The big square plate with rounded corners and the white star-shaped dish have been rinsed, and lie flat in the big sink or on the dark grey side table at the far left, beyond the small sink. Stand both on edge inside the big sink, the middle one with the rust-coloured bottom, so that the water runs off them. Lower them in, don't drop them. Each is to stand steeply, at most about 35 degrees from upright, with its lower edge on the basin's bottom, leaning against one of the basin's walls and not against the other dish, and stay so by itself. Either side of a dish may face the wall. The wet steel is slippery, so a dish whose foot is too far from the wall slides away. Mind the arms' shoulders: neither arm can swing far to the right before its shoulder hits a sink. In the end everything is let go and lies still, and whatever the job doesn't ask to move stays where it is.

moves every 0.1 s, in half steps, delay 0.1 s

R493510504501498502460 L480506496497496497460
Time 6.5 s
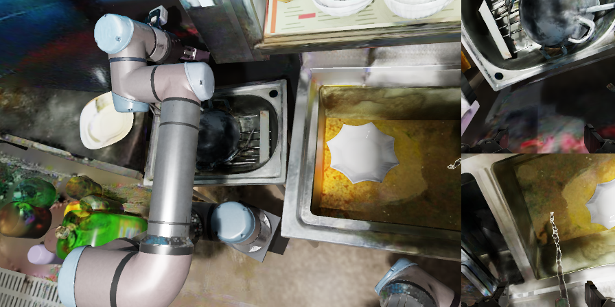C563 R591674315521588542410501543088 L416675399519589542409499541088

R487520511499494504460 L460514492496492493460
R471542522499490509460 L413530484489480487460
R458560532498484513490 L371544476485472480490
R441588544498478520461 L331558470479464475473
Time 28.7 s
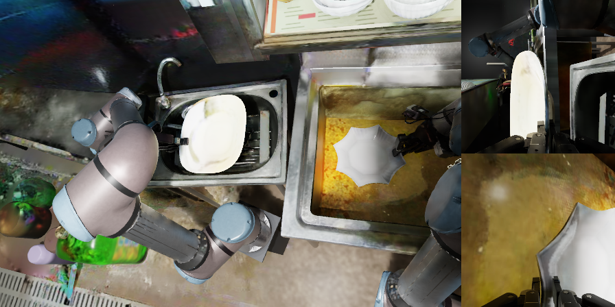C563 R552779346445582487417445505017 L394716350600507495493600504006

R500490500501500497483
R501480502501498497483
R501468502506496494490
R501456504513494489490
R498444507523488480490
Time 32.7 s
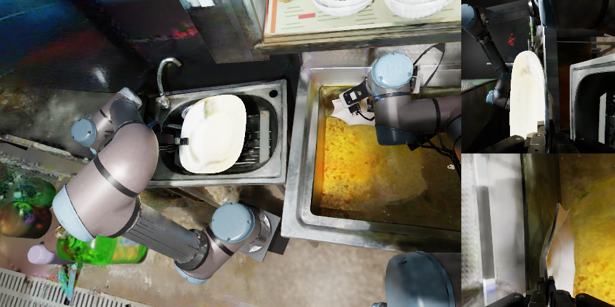C563 R532734381497594535479533408006 L394716350600507495493600504006

R499510504
R501506502
R500506500
R499506498
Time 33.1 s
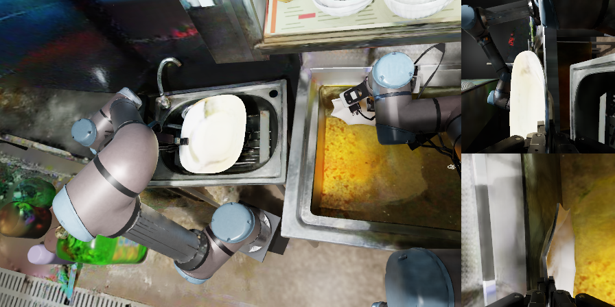C563 R532734382497594535479534408006 L394716350600507495493600504006

R499506498
R499506498
R499506498
R499504498
R499504496
R499504496
R499504496
R499504496
R499506496
R499508496
R499508496
R499508496
R499508496497500499514
R499506496497500499513
R499506496497500499513
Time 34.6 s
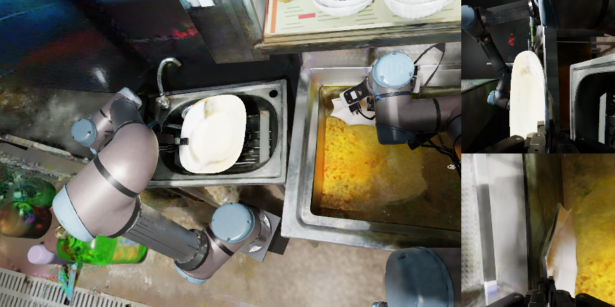C563 R532734382497593535479534408006 L394716350600507495493600504006

R498506494497500499513
R499502496498500501506
hold
hold
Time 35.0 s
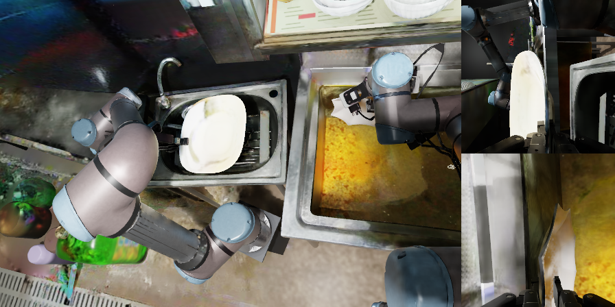C563 R532735381497594534479533408019 L394716350600507495493600504006

hold
hold
hold
hold
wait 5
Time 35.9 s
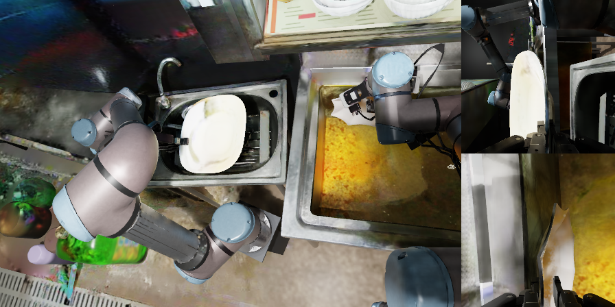C563 R532735381497594534479533408019 L394716350600507495493600504006

R502488499
R501476497
R501454489
R502438479
R468424464504480505500
R435418454507462510500
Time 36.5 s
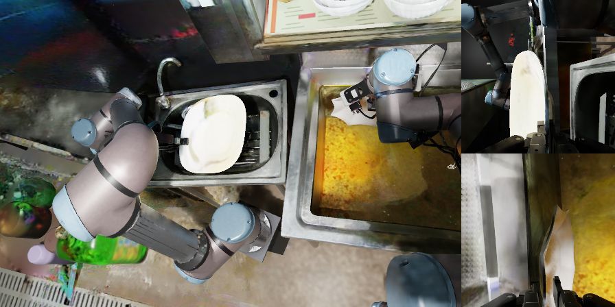C563 R532729380497594534479533408019 L394716350600507495493600504006

R381422444514432517521
R338432434520410523521
R307436428529394524521
R293436424535386524521
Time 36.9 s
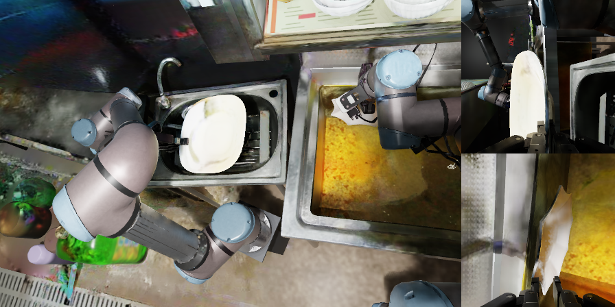C563 R518719373479591537503538408031 L394716350600507495493600504006

R285432420541382523509
R284428416545380523500
R285422413551382521500
R289420410555382522500
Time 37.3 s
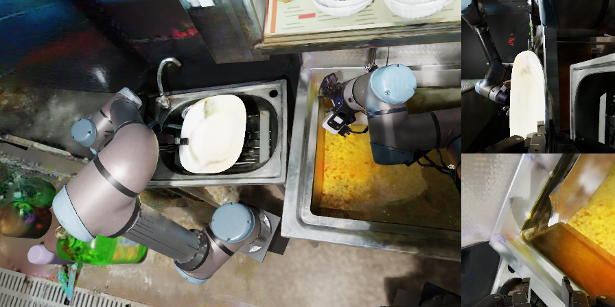C563 R492711364453581535541555427040 L394716350600507495493600504006

R288412408559384521500
R289408406561386520500
R295422417554398518500
R302440427547410516500
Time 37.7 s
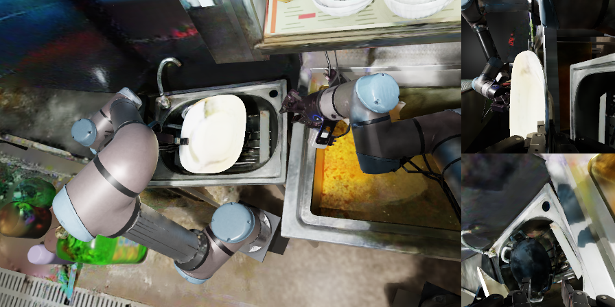C563 R467700354431568525561573468040 L394716350600507495493600504006

R330476449535434510500
R356508469523456507500
R390526485514474504500
R414536494507486502500
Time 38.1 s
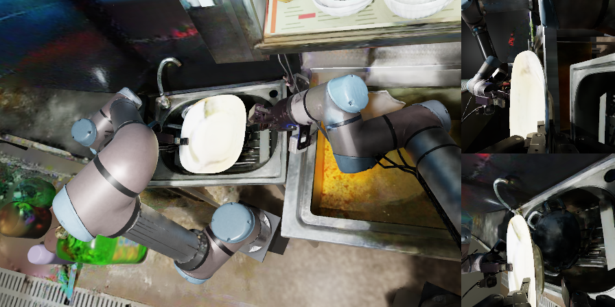C563 R447697349423562515563578495040 L394716350600507495493600504006

R442532497503492501500
R464524499
R479516500
R489510499
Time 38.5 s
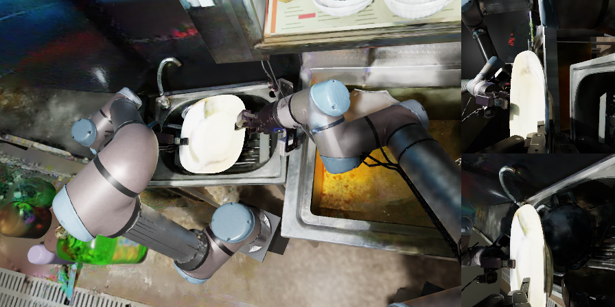C563 R441700348422562513562578498040 L394716350600507495493600504006

R494506500
R497506499
hold
hold
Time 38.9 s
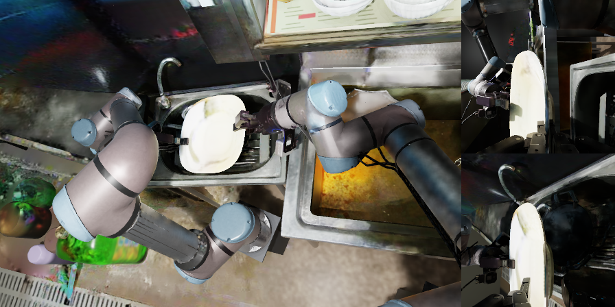C563 R440701348422562513562578498040 L394716350600507495493600504006

hold
hold
R500500500500500500460
R498500501500500500460
R498498501500500500460
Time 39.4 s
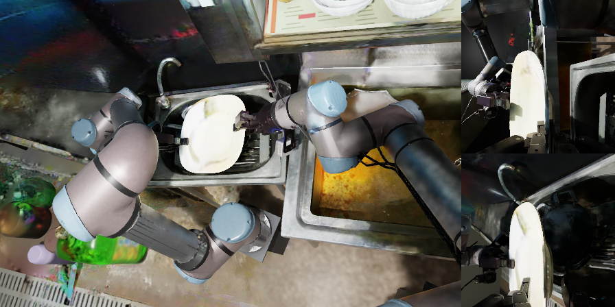C563 R440701348422562513562578498040 L394716350600507495493600504006

hold
R498498501500500500473
R498498501500500500489
R498498501500500500495 L500500500500500500534
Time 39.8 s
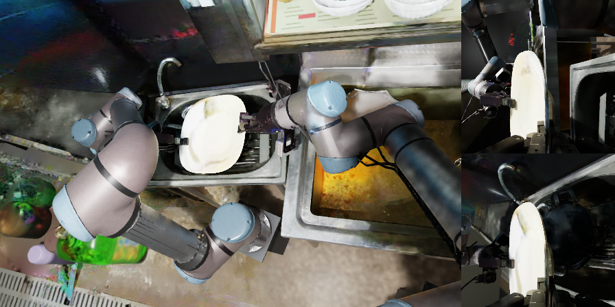C563 R440701348422562513562578498006 L394716350600507495493600504006

R500498500500500500494 L498500501500500500534
R510494497499502498494 L484498501500500500534
R521490493501504496494 L469498502500500500534
R539476483500510487494 L440496502500500500520
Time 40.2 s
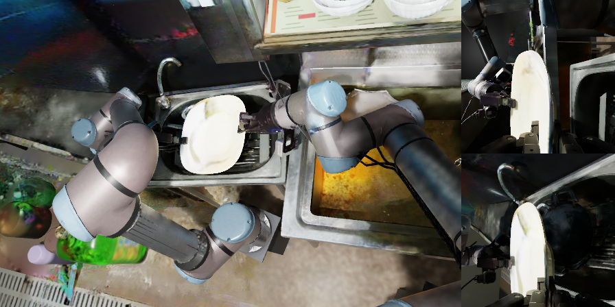C563 R440701348423562513563578498006 L394716350600507495493600504036

R555466474500514481494 L415494504500500500505
R582450455498524469494 L411494503
R602436438499532456494 L415494504
R630414421499542444494 L437496501
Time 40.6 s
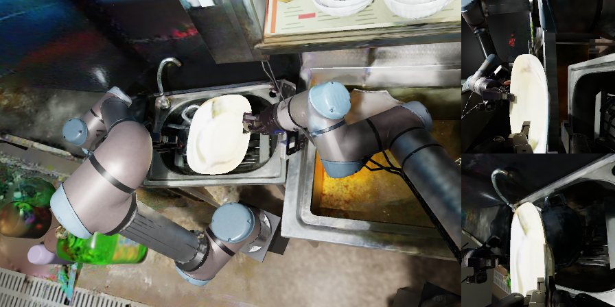C563 R448697345430570518570571493006 L384715351600507495493600504040

R652394403497548432494 L460498500
R671374405500548422494 L479500500
R684358412502546415494 L489500499
R694350425505534404494 L494502500
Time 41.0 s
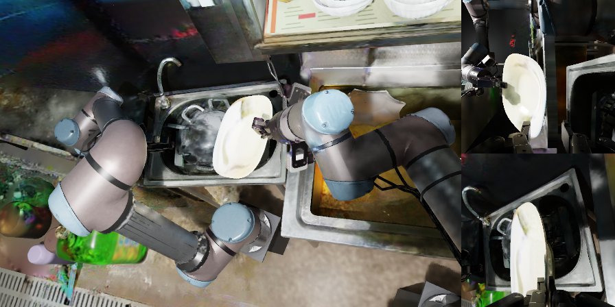C563 R465685335458587527585548477006 L380715351600507495493600504040

R701346440506524395494
R694376450502504388494
R685406460494488384494
R658478470480472385494
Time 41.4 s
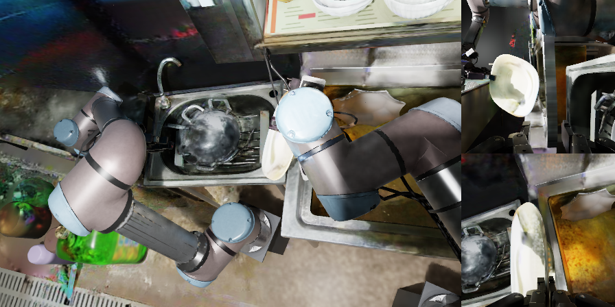C563 R489669328501595531595508470006 L379715351600507495493600504040

R634540480468460388494
R597610496459466404494
R570664509453476420494
R542702520453494439494
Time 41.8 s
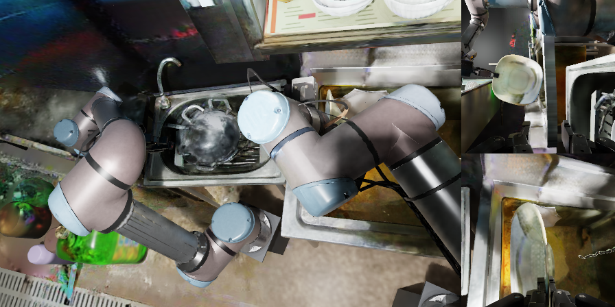C563 R504676326539590521592463485006 L379715351600507495493600504040

R526724527454510454494
R510724532455520466494
R502716533456526474494
R495678529464524480494
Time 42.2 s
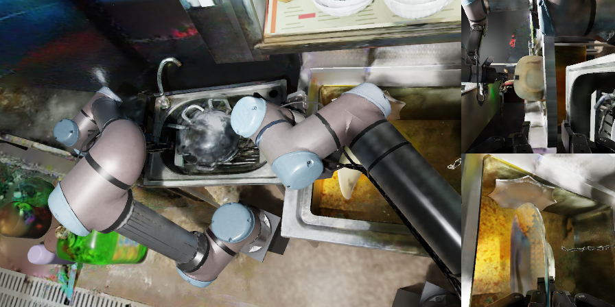C563 R506702329556583502583444491006 L379715351600507495493600504040

R486642523472520486494
R488594516482514491494
R492556509490508495494
R497530505495504497494
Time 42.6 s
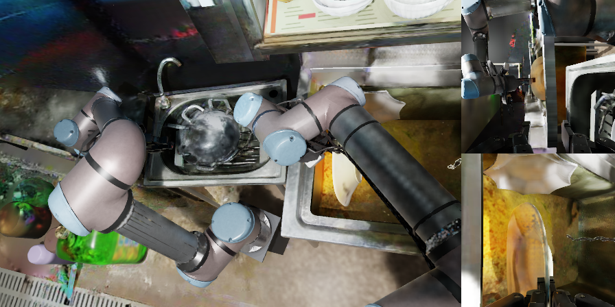C563 R504718332560579489578439491006 L379715351600507495493600504040

R501514502
R501506502
hold
hold
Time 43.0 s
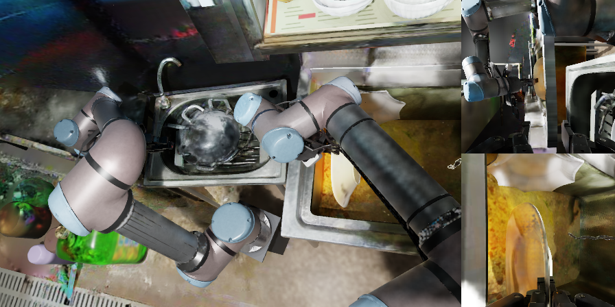C563 R504720332561578487578438491006 L379715351600507495493600504040

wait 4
R494506500499500498494
R485514500498502494494
R477522501498502492494
R471526501497502490494
R471526501497500490494
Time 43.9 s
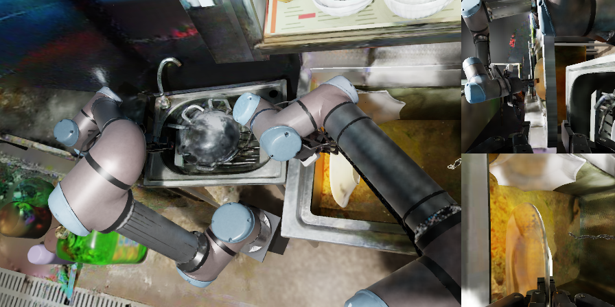C563 R503722332562577486577437491006 L379715351600507495493600504040

R473524500497500490494
R477520501498500492494
R481518500498500494494
R485512500
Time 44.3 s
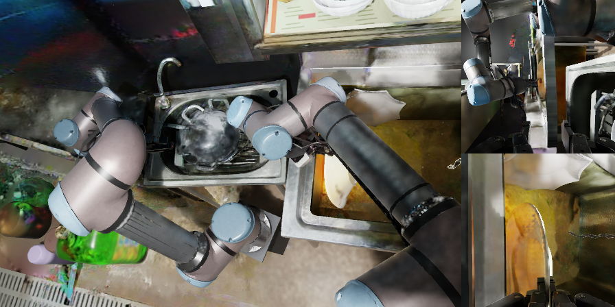C563 R500725333565575485575434491006 L379715351600507495493600504040

R491508499
R494504500
R497502499
hold
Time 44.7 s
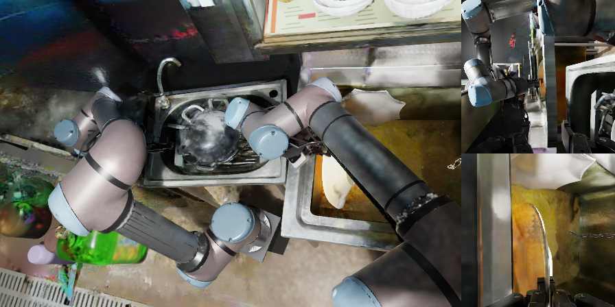C563 R499726333565574485574433491006 L379715351600507495493600504040

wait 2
R499498498499500498520
R500496500499500498520
R500496500500500500520
R500496500500500500520
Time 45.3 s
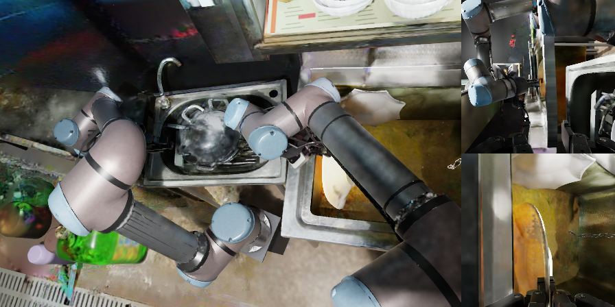C563 R499725333566574485573433492014 L379715351600507495493600504040

R492490502500500500512
R484482503
R472464497
R461452489
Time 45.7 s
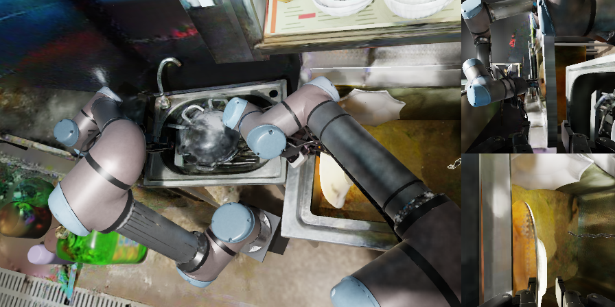C563 R498724333566574485573433492026 L379715351600507495493600504040

R467448456
R474448426
R488460416
R499468412
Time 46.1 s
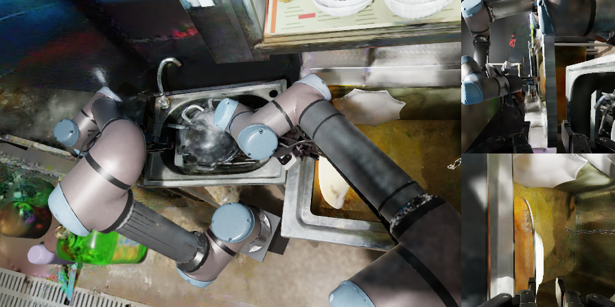C563 R494718327566574485573432492026 L379715351600507495493600504040

R504482434
R504490455
R504496473
R502498487
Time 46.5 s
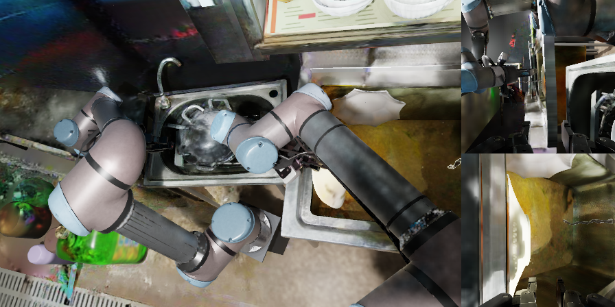C563 R494716320566574485573432492026 L379715351600507495493600504040

R502500493
R500500500
hold
R499500504
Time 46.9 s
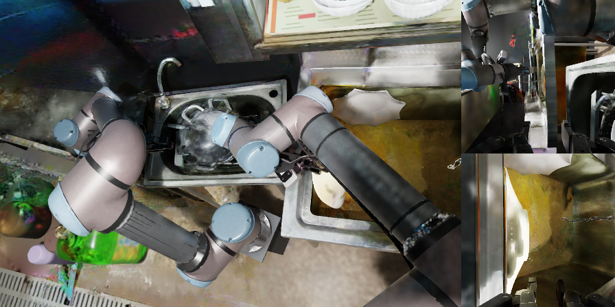C563 R494715318566574485573433492026 L379715351600507495493600504040

R500500506
R500500506
R499500504
R499502504
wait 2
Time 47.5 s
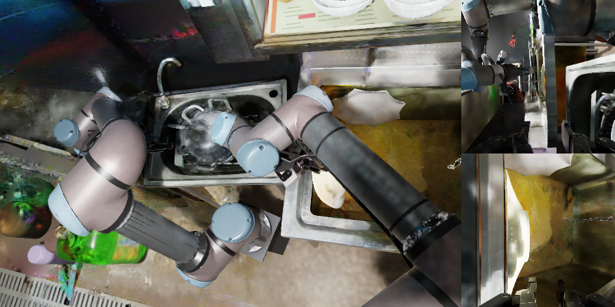C563 R494715319566574485574433491026 L379715351600507495493600504040

hold
hold
hold
hold
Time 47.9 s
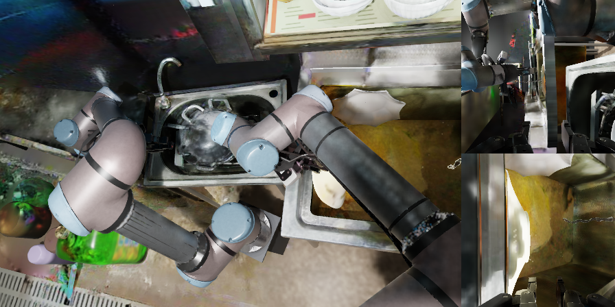C563 R494716319566574485573433492026 L379715351600507495493600504040

hold
hold
hold
hold
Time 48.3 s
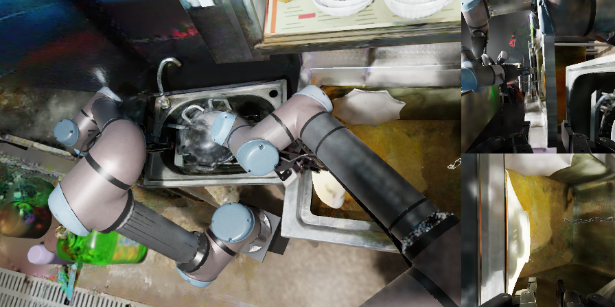C563 R494716319566574485573433492026 L379715351600507495493600504040

hold
hold
hold
hold
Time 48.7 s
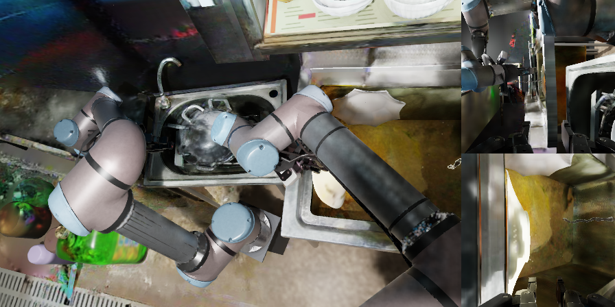C563 R494716319566574485573433492026 L379715351600507495493600504040

done
